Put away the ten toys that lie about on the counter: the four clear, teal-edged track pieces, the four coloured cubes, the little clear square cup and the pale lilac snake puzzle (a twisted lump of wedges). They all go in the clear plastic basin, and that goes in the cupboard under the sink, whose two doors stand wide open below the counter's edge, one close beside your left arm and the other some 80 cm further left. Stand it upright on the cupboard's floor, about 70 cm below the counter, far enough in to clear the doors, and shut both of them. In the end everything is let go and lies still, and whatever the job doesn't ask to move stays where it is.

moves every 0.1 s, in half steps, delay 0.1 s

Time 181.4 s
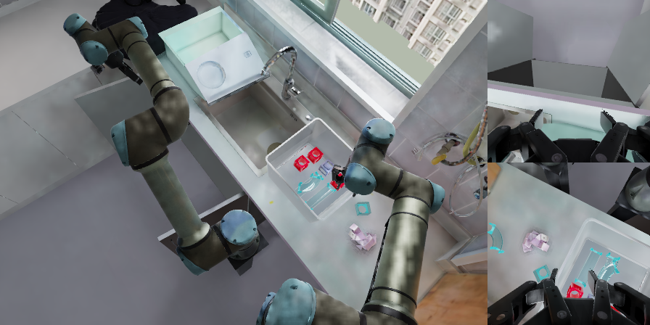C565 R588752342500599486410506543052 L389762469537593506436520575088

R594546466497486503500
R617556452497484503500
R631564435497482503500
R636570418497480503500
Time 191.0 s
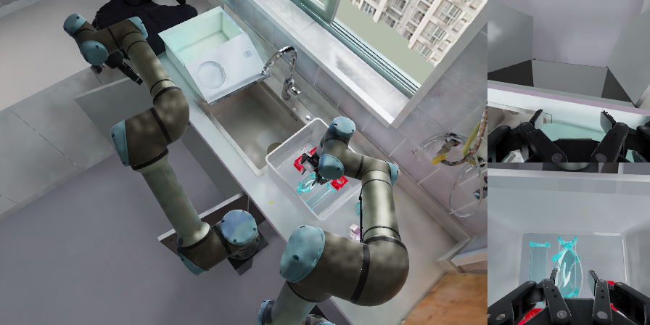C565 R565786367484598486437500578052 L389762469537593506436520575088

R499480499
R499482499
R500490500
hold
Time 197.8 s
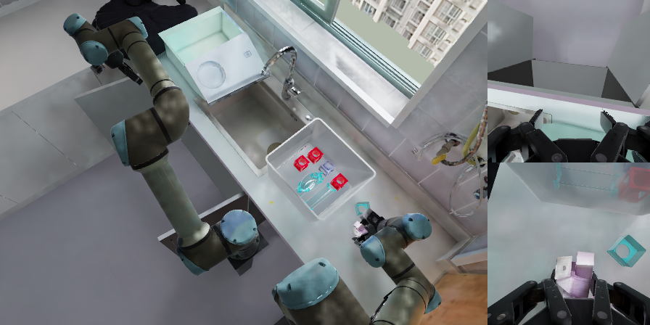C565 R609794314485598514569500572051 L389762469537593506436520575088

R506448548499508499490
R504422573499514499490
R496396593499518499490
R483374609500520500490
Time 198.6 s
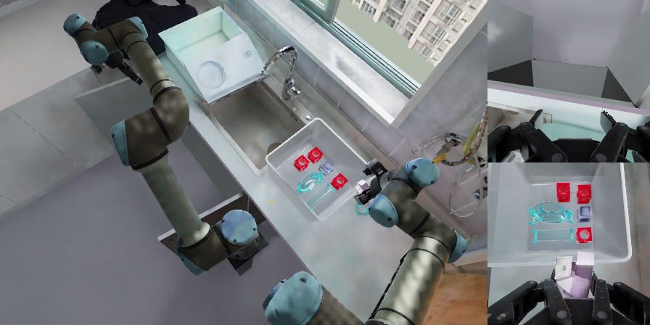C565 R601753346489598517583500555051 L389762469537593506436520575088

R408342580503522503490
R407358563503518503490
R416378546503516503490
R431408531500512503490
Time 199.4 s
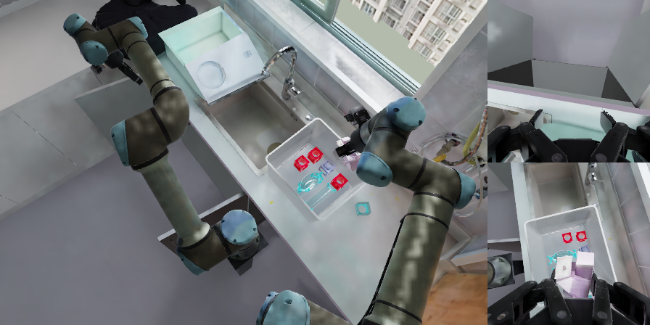C565 R579719361489597520591501542051 L389762469537593506436520575088

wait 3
R497510506500502500490
R489538526500508500490
R475578551499514501490
R457618573497522503490
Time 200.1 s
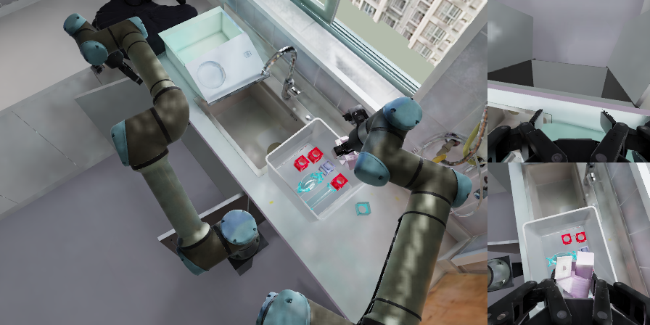C565 R578722364490597521592501539051 L389762469537593506436520575088

R437646581496526504490
R420668579496530504490
R408678569496532504490
R399680552497532506490
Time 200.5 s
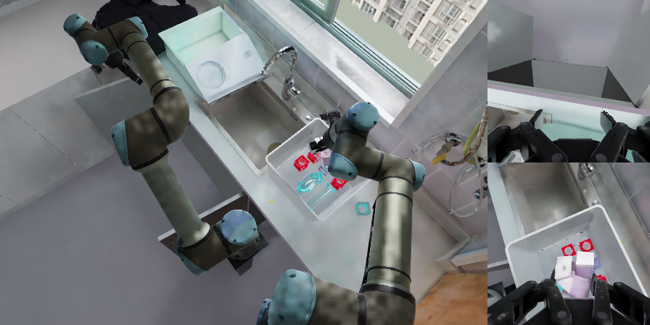C565 R566748378491597521597504523051 L389762469537593506436520575088

R397668537497530506490
R405646520497526506490
R425612508497520503490
R452572501499514501490
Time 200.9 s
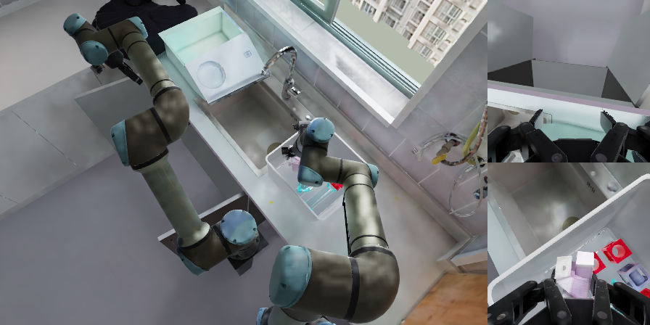C565 R547779385491597521600508503051 L389762469537593506436520575088

R479534499500506500490
R496510499
hold
hold
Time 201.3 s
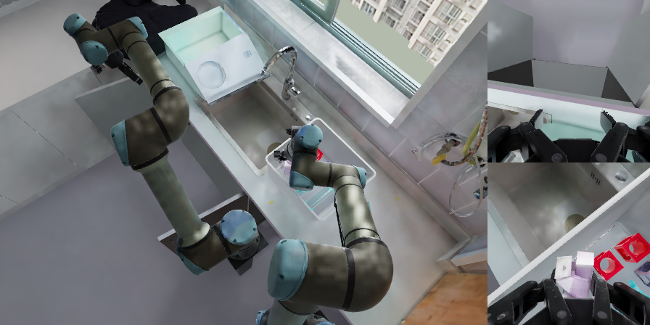C565 R544783385492597521600508501051 L389762469537593506436520575088

hold
R503512494499496501490
R504522487499492501490
R505530483499488501490
R504524487500490500490
R503524491500494500490
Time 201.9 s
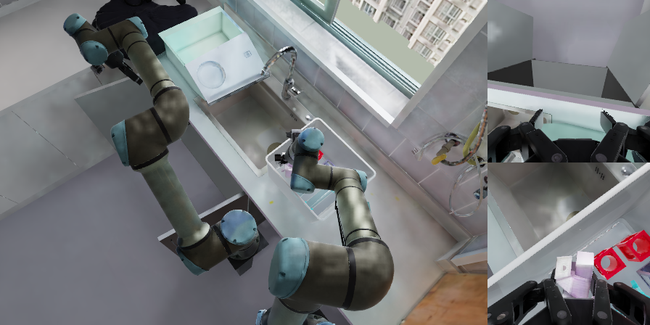C565 R545787383490597520599509506051 L389762469537593506436520575088

R501526496
R500528497
R500526497
R500522497
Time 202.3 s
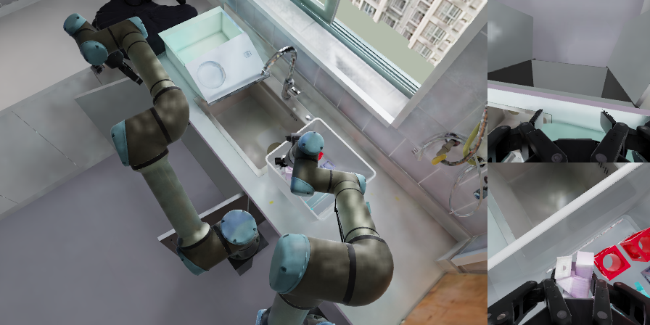C565 R545791382490597520599509508051 L389762469537593506436520575088

R500520497
R501518499
R500518497
R500516497
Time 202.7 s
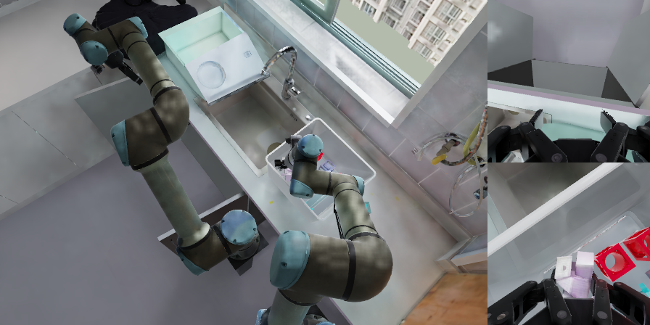C565 R545795381490597520599509508051 L389762469537593506436520575088

R500514497
R500512500
R500512500
R500510500
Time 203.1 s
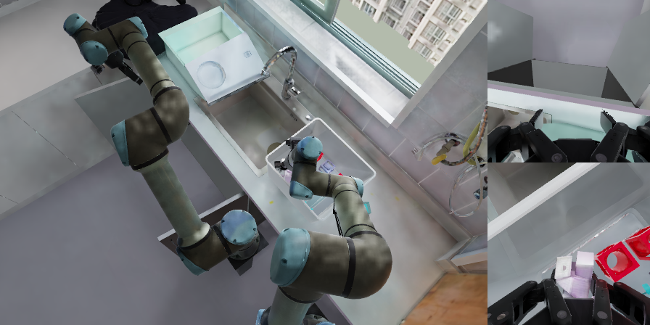C565 R545797381490597520599509508051 L389762469537593506436520575088

R500510500
R500508500
R500504500500500500514
R499502499500500500510
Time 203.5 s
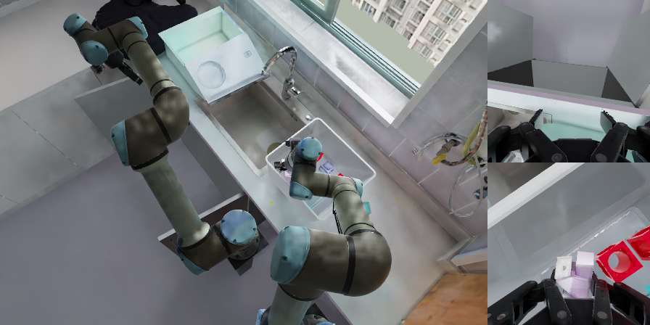C565 R545798381490597520599509508050 L389762469537593506436520575088

R499500499500500500510
R500500500500500500506
hold
hold
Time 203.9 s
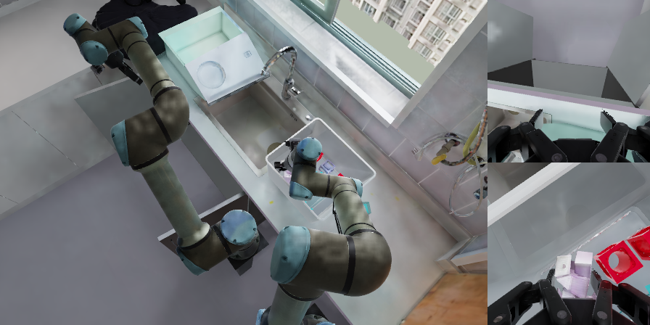C565 R545799381490597520599509508060 L389762469537593506436520575088

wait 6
R500498500
hold
R500486500
R500476500
R500478500
R500492500
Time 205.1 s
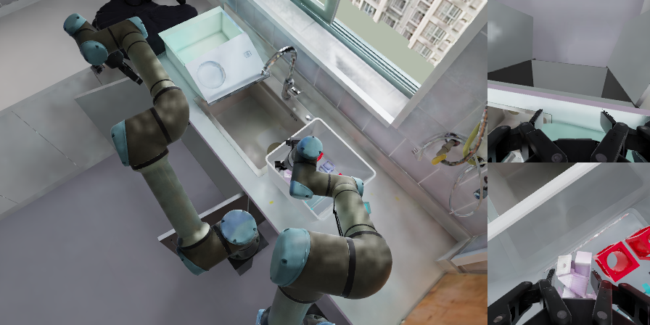C565 R545796381490598520599509508060 L389762469537593506436520575088

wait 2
R501488501
R503476500
R506466500
R504464499
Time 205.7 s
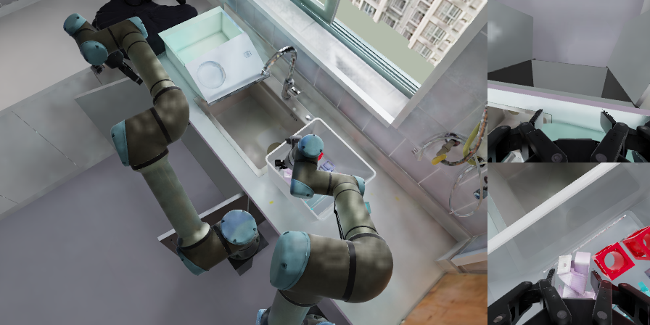C565 R545793381490598520599509508060 L389762469537593506436520575088

R506464500
R503464500
R506466500
R503478500
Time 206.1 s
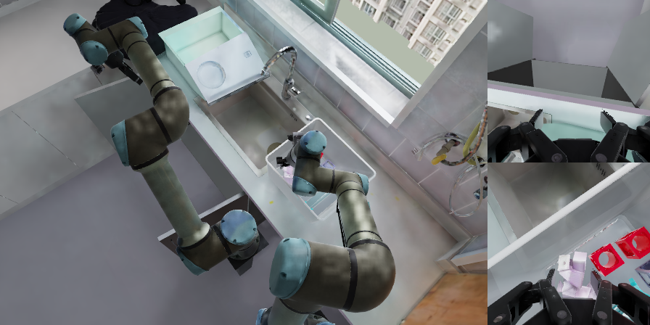C565 R546787381490598520599509508060 L389762469537593506436520575088

R503490500
hold
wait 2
R523488494
R585458473503504497500
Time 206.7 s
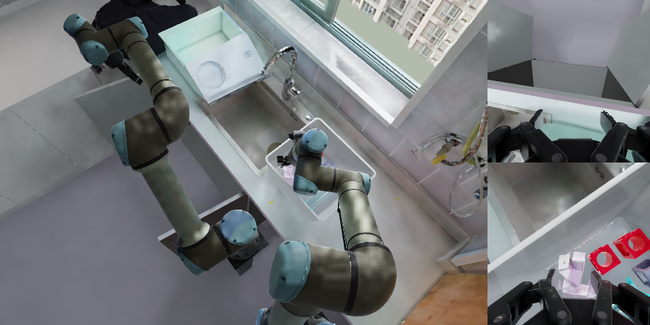C565 R547785381490597520599509508060 L389762469537593506436520575088

R666424439503510491500
R725398395504514487500
R743388354501516484500
R724394325501516484500
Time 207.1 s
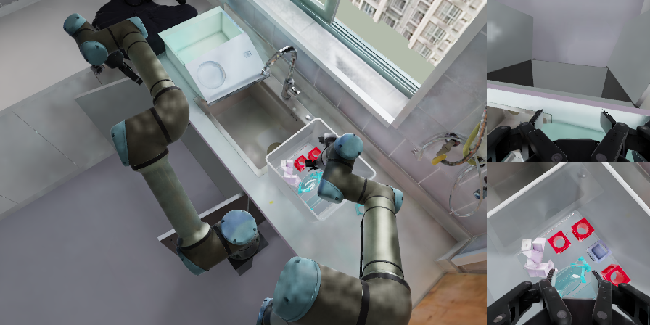C565 R582768365498597523600502500060 L389762469537593506436520575088

R684412319498516484500
R632438344498514487500
R578464394497510492500
R531486452
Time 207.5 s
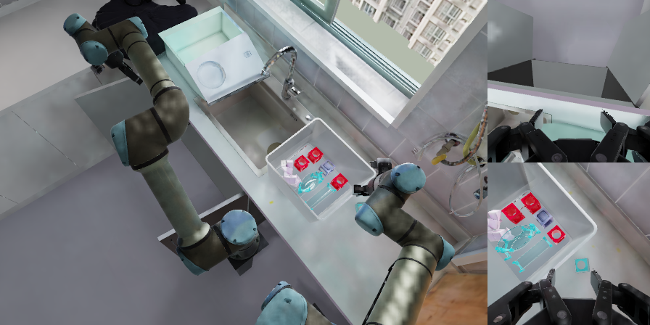C565 R608756339507597522600494492060 L389762469537593506436520575088

R505498486
hold
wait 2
R514540508499496504500
R544622523497486509500
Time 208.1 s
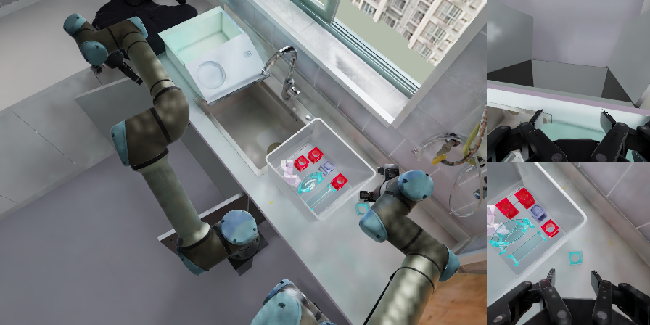C565 R611756335508597521599493491060 L389762469537593506436520575088

R564696529499480513500
R551684516500482511500
R524600504500490506500
R506528500
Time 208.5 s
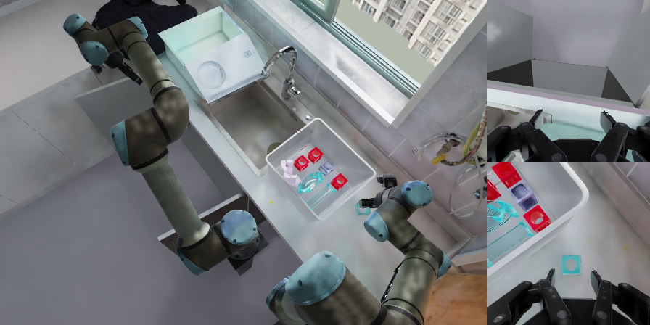C565 R620783338500598521600500501060 L389762469537593506436520575088

hold
hold
hold
R500512503500500500514
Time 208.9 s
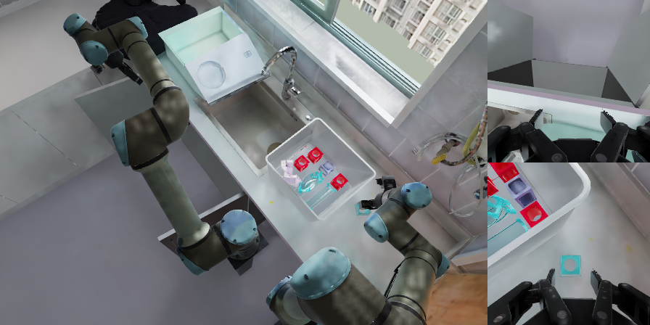C565 R620785338500598521600500502060 L389762469537593506436520575088

R499524504500500500514
R499532504500498500514
R497534503
R499534504
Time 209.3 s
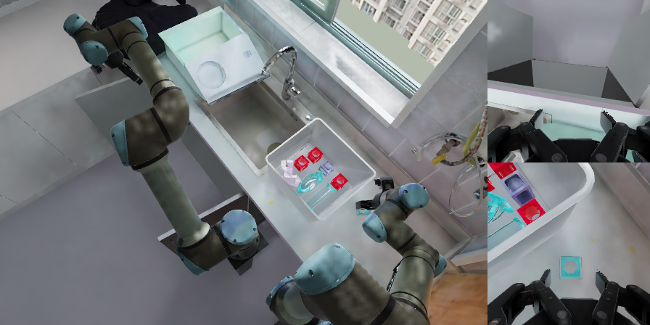C565 R620789339500598521600500503074 L389762469537593506436520575088

R499532504
R499530504
R499530504
R497534506
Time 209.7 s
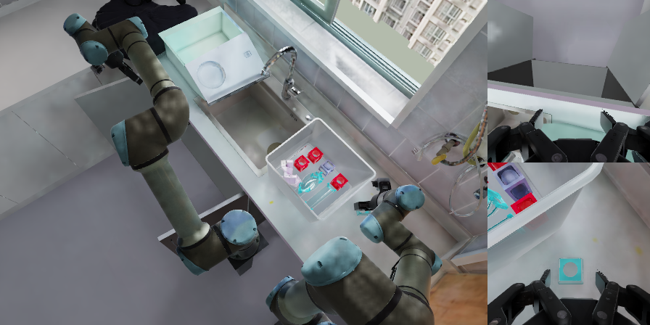C565 R620794340500598521600499503074 L389762469537593506436520575088

R497534506
R499530504
R499526504
R499524504
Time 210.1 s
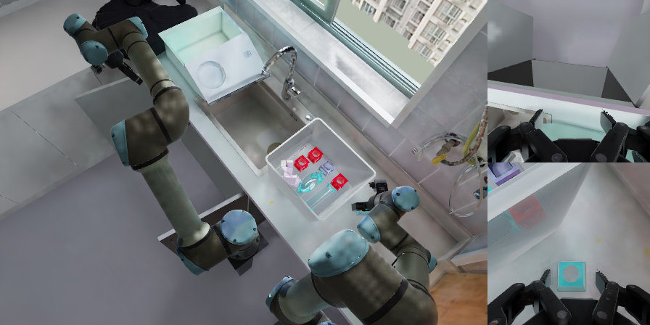C565 R620800341500598521600499503074 L389762469537593506436520575088

R497520503
R499514501
R500508500499498501460
R499504499499498501460
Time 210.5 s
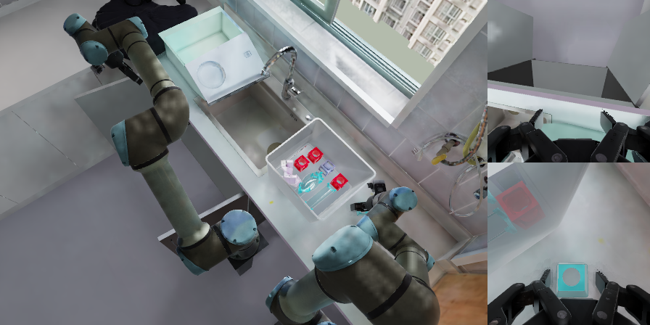C565 R620803342500598521600500503074 L389762469537593506436520575088

R500500500500500500460
R500500500500502500460
R500500500500502500460
R499500499500500500460
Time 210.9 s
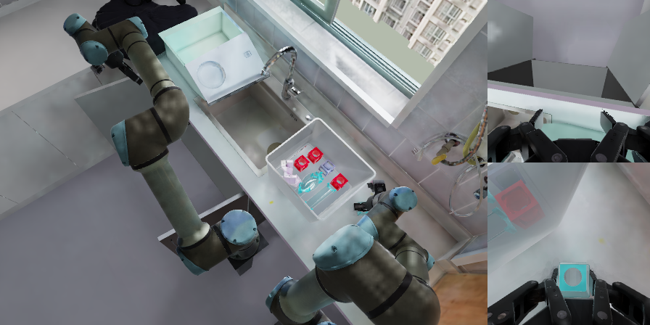C565 R620803342499598521600500504048 L389762469537593506436520575088

R499500499500500500460
hold
hold
hold
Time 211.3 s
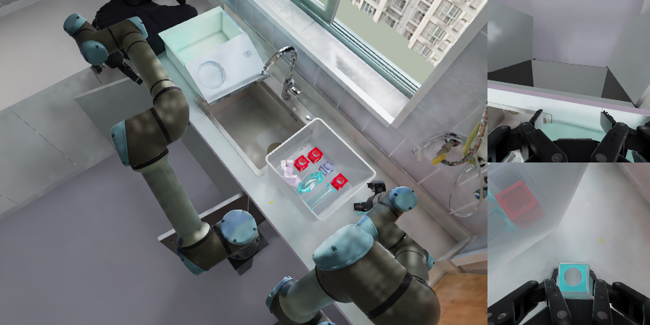C565 R620803342499598520600500504048 L389762469537593506436520575088

hold
R499488499
R500476497
R501466499
R503466497
R503466497
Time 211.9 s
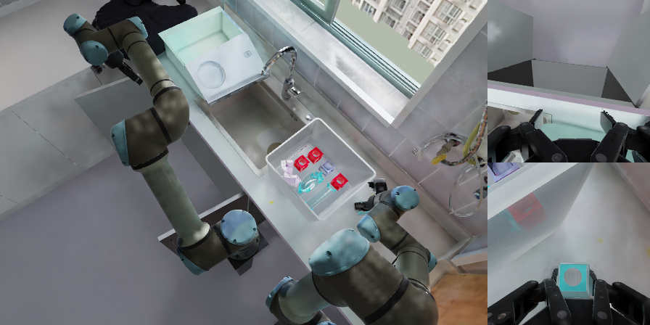C565 R620799341499598520600500504048 L389762469537593506436520575088

R503474497
R503484500
R501496501
hold
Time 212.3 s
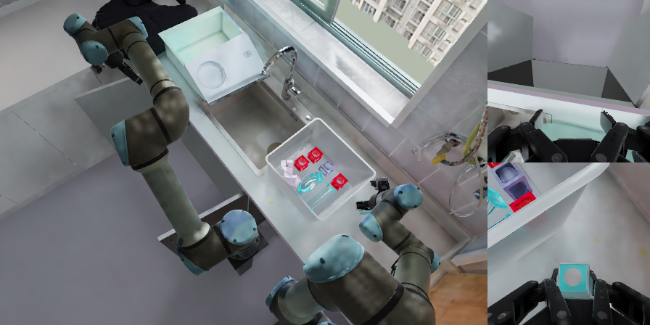C565 R620795341499598520600500504048 L389762469537593506436520575088

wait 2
R506476506503502500490
R514412517507506498490
R517330525513512498490
R510262524518516498490
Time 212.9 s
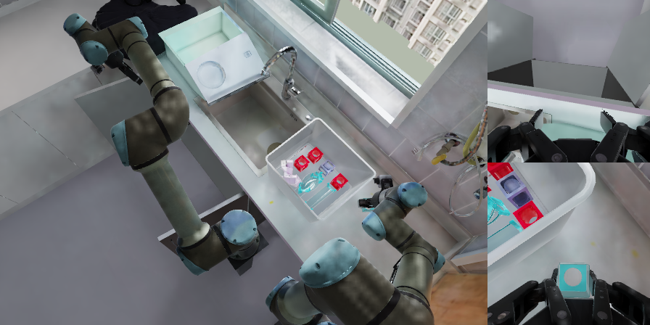C565 R621786342500597523600500501048 L389762469537593506436520575088

R492242509518516498490
R477266492517514500490
R474338486511510500490
R484426490506506500490
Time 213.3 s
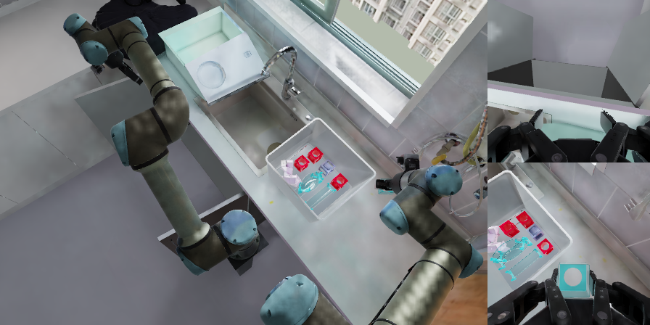C565 R619744344503594533600499492048 L389762469537593506436520575088

R494482497
hold
hold
hold
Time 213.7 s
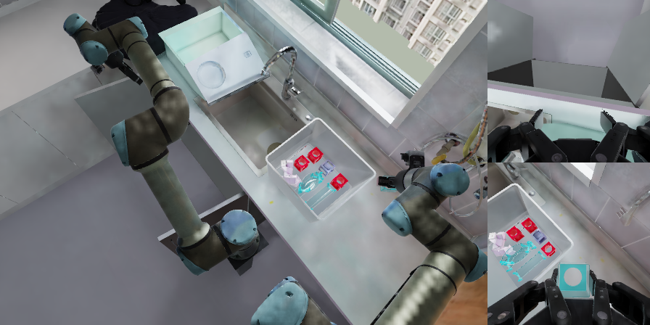C565 R618738343504594534600499490048 L389762469537593506436520575088

R493510516499494501490
R468540558494478500490
R428582617492456500490
R379628664489436497490
R331664682487426496490
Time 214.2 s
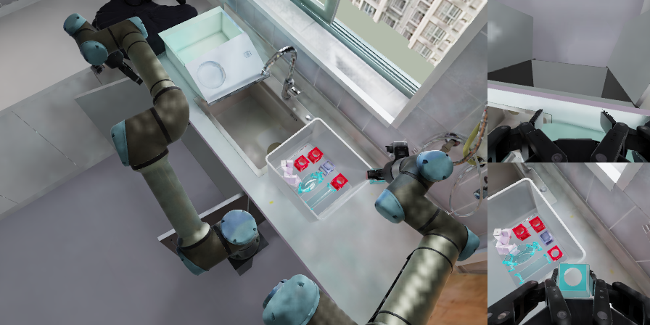C565 R610747356498595531600499508048 L389762469537593506436520575088

R378614616491450497490
R358624602491450497490
R341632591491448497490
R357620578491456497490
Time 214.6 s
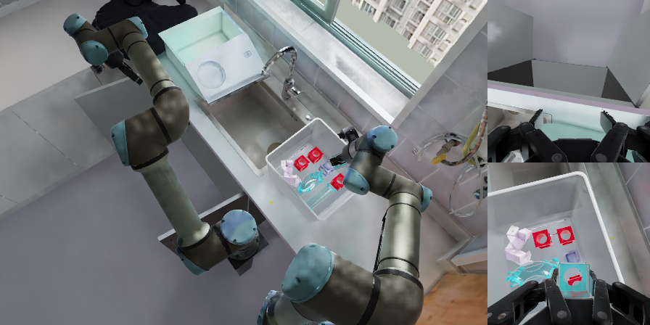C565 R584771380490597523590499543048 L389762469537593506436520575088

R385594547494466497490
R424564526496478499490
R434554522497480500490
R486512506
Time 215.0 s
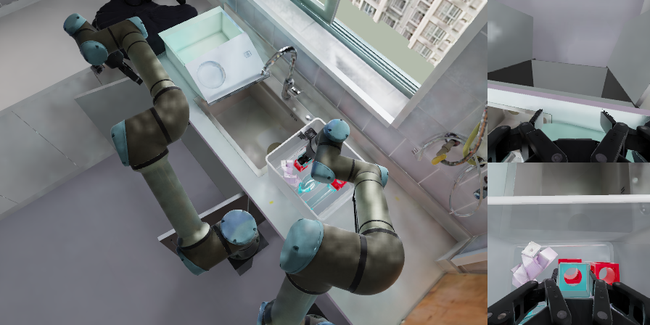C565 R562789389487598516579500562048 L389762469537593506436520575088

hold
hold
hold
R500500500500500500514
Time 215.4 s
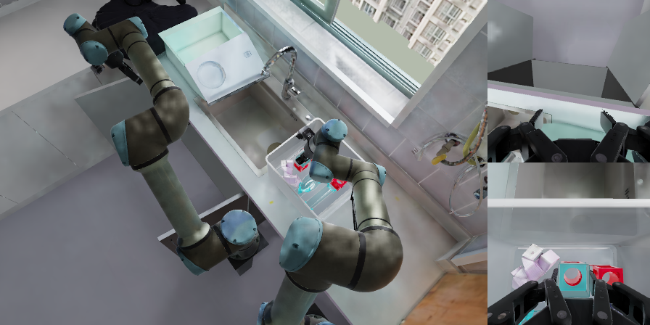C565 R561790389487598516578500563048 L389762469537593506436520575088

R500500500500500500512
R500498500500500500512
R500498500500500500508
R500488500
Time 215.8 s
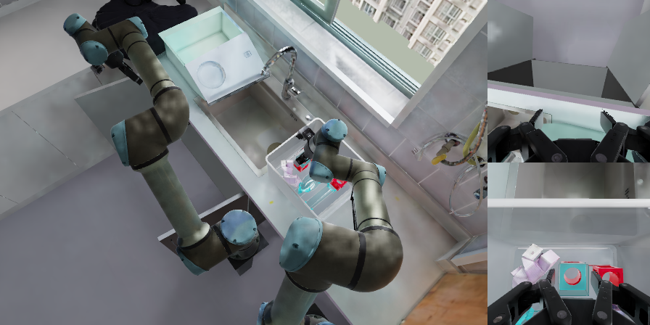C565 R561790389487598516578500563061 L389762469537593506436520575088

R501480501
R501482501
R501492501
hold
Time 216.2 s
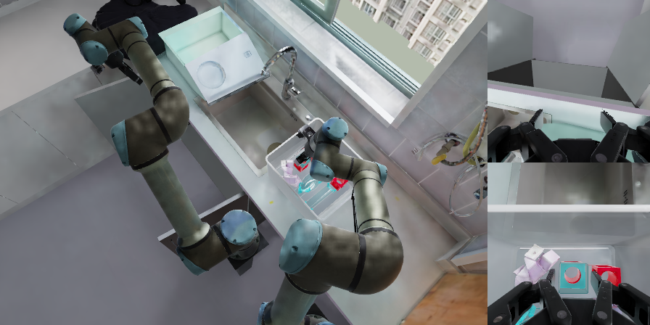C565 R561788389487598516578500563061 L389762469537593506436520575088

hold
R508494497501498499500
R525482486501492496500
R549466470501486493500
R572452452503478489500
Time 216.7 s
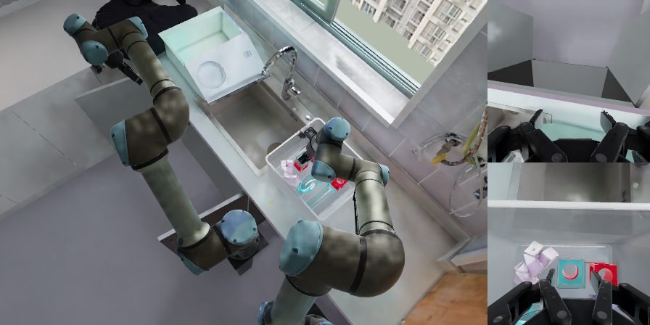C565 R564785388488598516576499565061 L389762469537593506436520575088

R588442438503472486500
R597436424501466484500
R599434412500464483500
R594438407498462484500
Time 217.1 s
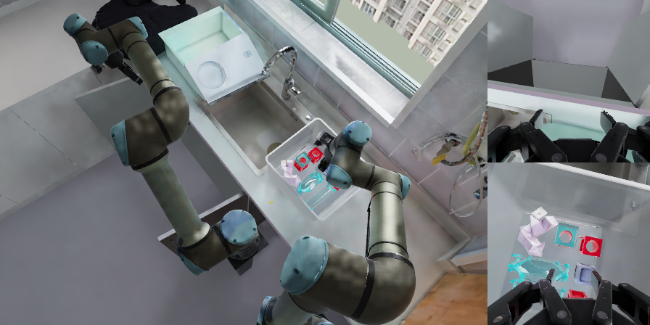C565 R580775377493598516563492578061 L389762469537593506436520575088

R585442404498464484500
R574448410498466487500
R558458420497472489500
R542470437497478492500
